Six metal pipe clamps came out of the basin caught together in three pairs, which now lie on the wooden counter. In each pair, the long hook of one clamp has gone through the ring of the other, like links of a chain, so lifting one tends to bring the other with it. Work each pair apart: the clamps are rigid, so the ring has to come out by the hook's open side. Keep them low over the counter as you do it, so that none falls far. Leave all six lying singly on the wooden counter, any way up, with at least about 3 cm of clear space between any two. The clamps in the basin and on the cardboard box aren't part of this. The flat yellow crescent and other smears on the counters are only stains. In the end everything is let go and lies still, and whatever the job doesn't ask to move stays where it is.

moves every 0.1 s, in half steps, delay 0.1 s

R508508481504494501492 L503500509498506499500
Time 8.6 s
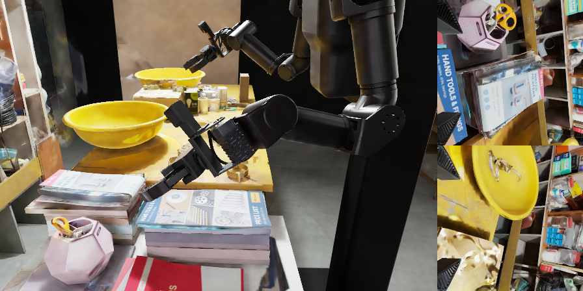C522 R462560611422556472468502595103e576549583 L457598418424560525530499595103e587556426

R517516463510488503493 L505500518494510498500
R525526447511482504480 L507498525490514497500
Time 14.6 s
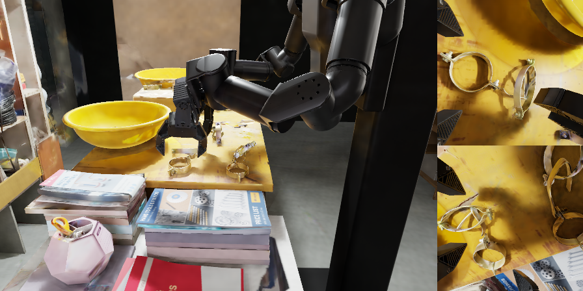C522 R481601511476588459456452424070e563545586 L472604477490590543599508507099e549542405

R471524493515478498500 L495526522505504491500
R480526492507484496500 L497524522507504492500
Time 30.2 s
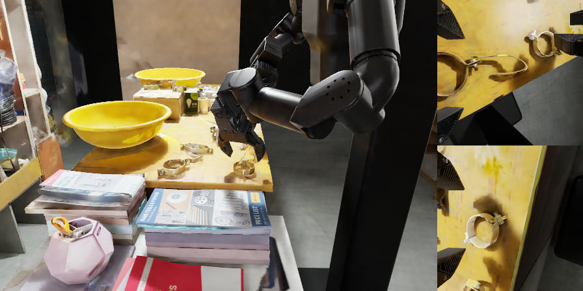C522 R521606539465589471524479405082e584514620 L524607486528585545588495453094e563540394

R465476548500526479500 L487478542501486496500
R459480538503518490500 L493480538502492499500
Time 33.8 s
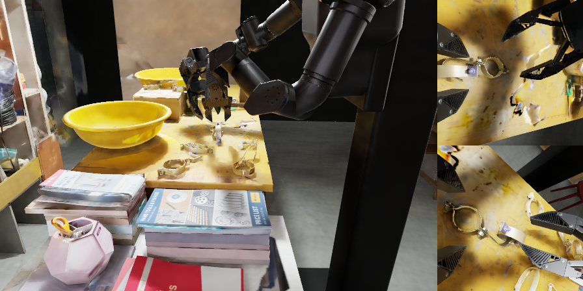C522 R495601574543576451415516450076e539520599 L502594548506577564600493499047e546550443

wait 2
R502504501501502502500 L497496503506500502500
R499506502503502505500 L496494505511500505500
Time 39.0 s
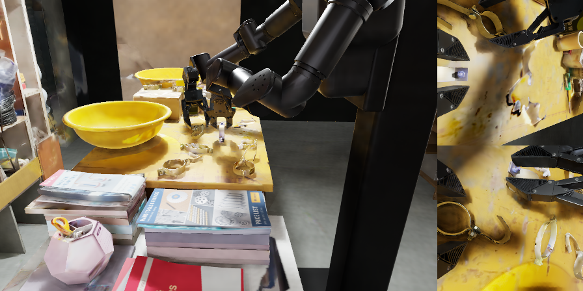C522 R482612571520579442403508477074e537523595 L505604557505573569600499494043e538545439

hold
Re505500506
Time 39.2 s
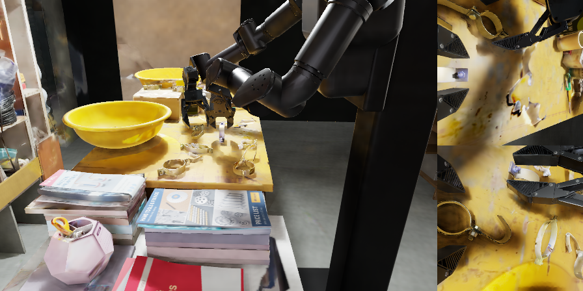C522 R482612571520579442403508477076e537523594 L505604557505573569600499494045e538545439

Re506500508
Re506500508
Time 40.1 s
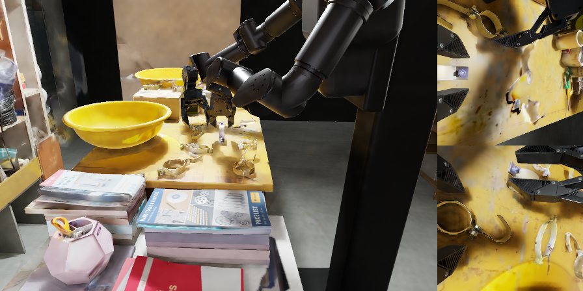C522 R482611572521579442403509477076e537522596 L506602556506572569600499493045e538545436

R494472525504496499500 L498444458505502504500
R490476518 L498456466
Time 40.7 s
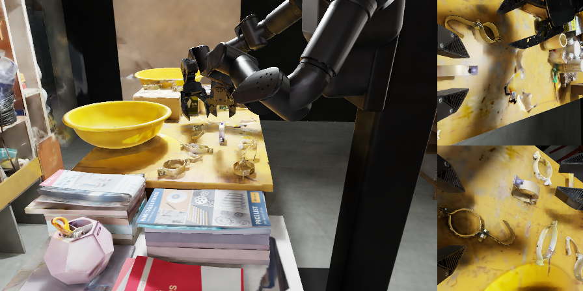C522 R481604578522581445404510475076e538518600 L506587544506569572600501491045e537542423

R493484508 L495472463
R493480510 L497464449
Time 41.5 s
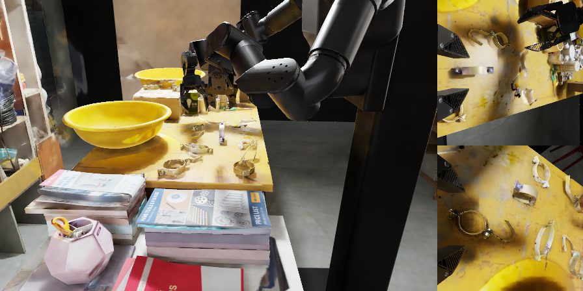C522 R480598582521581445403508475076e540515604 L505573524507569572600500491045e539536407

R494484506498502501500 L491478460498498501500
R495480509 L497468447496498499500
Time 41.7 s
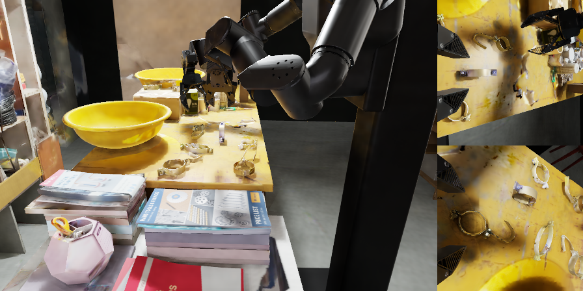C522 R480596582521580444403508475076e540515604 L505571520507570571600500491045e539534403

R494478513498502501500 L490460436
R493484508 L491474460
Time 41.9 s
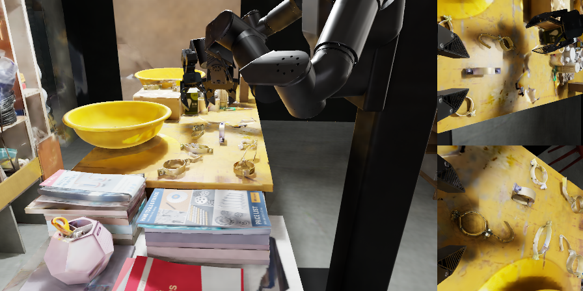C522 R480595583521580444403508476076e540514604 L504568515506570571600500491045e539533401

R493484508e499484510 L492478458498498499500
R495480509e500482513 L499470449499498498500
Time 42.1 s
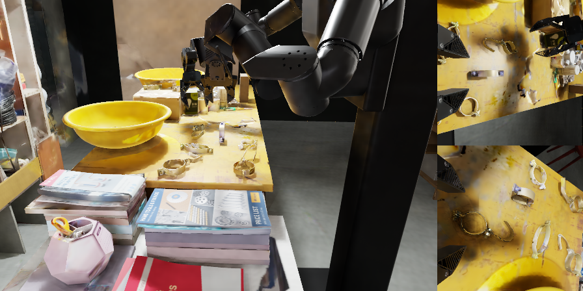C522 R480594584520579443403508476076e540514605 L503565511506571571600500492045e540531397

R497482516502502501500 L490468445
R496484507 L494478458498498501500
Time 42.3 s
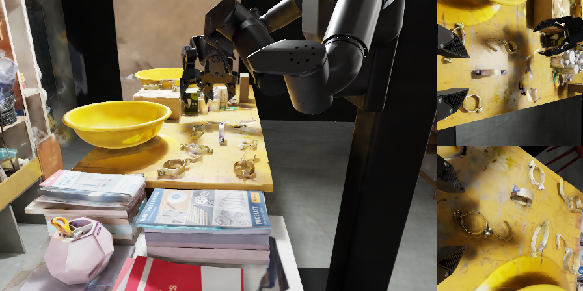C522 R479592585520580443403507477076e540512606 L503562506506571570600499493045e541528394

R496488505 L495482467
R496488505 L500484473498498499500
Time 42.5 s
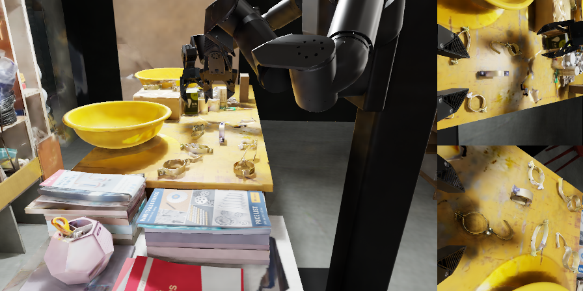C522 R479590586520580443403507477076e541511607 L503559501505571570600500493045e543526390

R496488505498500499500 L497486474
R496490505 L500490481
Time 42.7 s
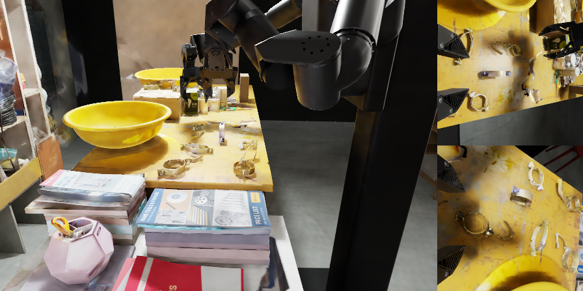C522 R479590586520579443403508477076e541511607 L502558499505572570600499494045e543525389

R495492503 L499492483
R496492501 L500492485499500498500
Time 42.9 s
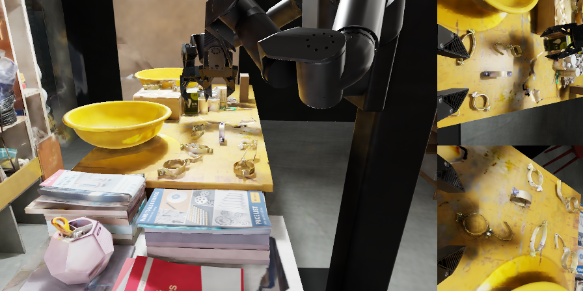C522 R479589587520579442403508477076e540511606 L502557497505572569600499494045e544524388

R496490501 L500492487e502500499
R495490503 L497492489
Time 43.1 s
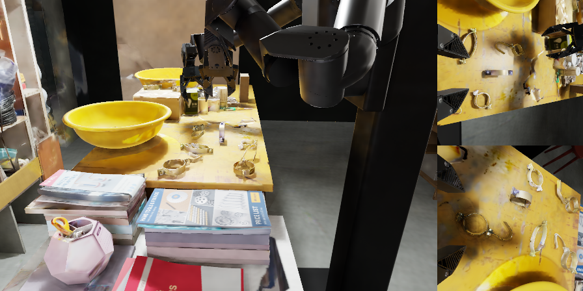C522 R479589587520579442403508477076e540511606 L502556496505572569600498494045e544524387

R495492503 L499492489
R496494501 L500496492
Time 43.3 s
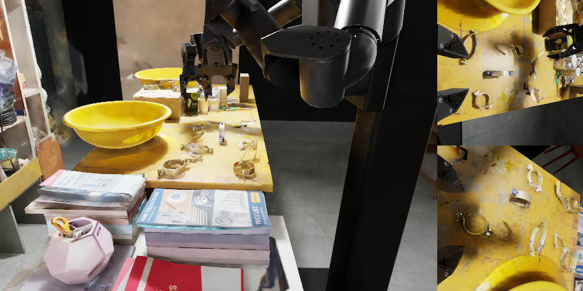C522 R479589587520579442403508477076e540511606 L502556495505572569600498494045e545523387

R498494501e493488502
R498494501e493488502
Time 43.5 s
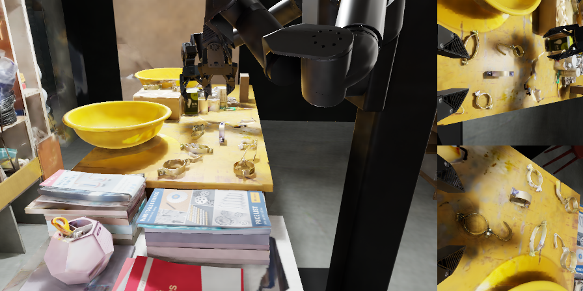C522 R479588587520579442403508477076e540510607 L502555494505572569600498494045e545523386

R500500506
hold
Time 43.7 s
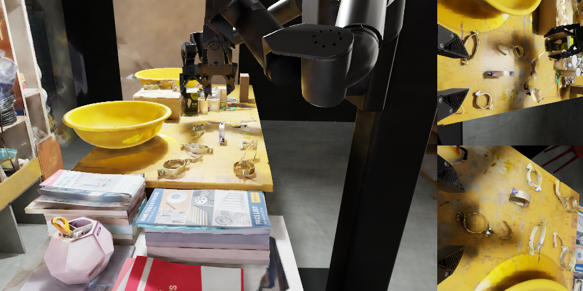C522 R479588587520579442403508477076e540509607 L502555494505572569600498494045e545523386

hold
hold
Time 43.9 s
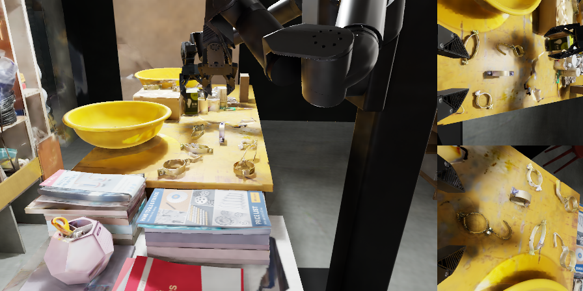C522 R479588587520579442403508477076e540509607 L502555494505572569600498494045e545523386

hold
hold
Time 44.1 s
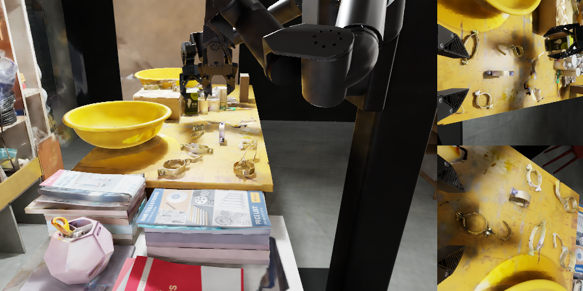C522 R479588587520579442403508477076e540509607 L502555494505572569600498494045e545523386

hold
hold
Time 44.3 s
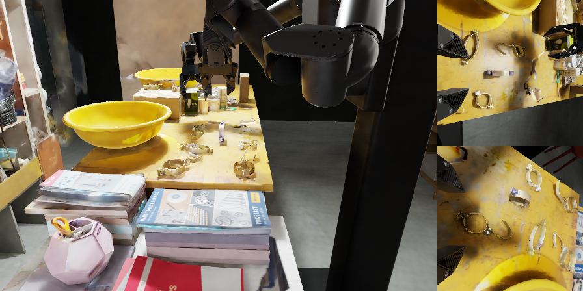C522 R479588587520579442403508477076e539509607 L502555494505572569600498494045e545523386

hold
hold
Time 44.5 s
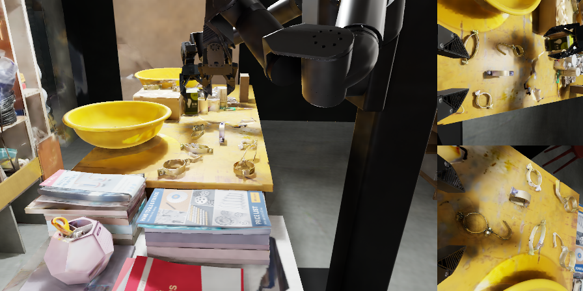C522 R479588587520579442403508477076e539509607 L502555494505572569600498494045e545523386

hold
hold
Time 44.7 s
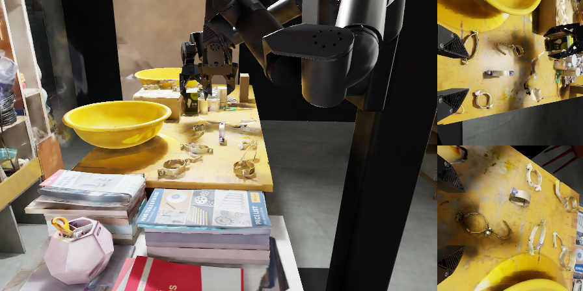C522 R479588587520579442403508477076e539509607 L502555494505572569600498494045e545523386

hold
hold
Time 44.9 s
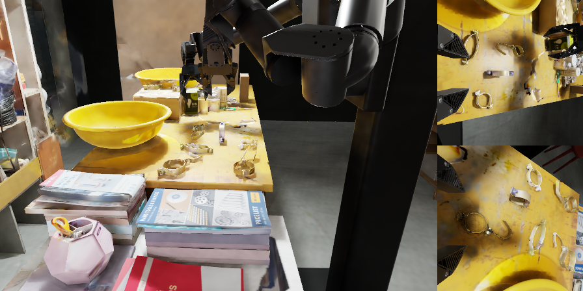C522 R479588587520579442403508477076e539509607 L502555494505572569600498494045e545523386

hold
hold
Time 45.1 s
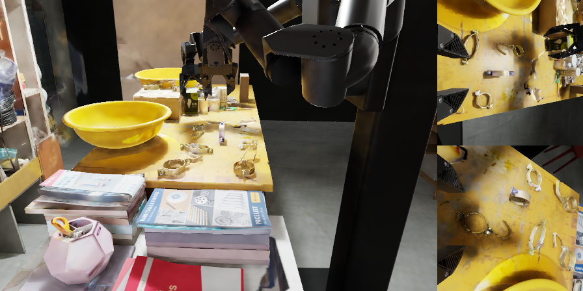C522 R479588587520579442403508477076e539509607 L502555494505572569600498494045e545523386

hold
hold
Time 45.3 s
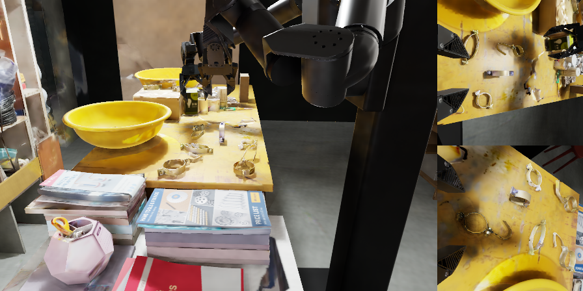C522 R479588587520579442403508477076e539509607 L502555494505572569600498494045e545523386

done
